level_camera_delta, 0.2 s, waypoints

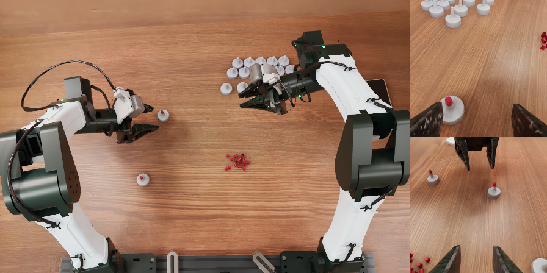R 74 770 355, -90 43 -10, -8 6 99, 27. L -160 835 335, 86 46 22, 29 -8 -95, 56. Camera 911, -2 95 32, 100 3 0

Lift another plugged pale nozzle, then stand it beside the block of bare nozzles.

R489512502505496502499 L481503525507501501500
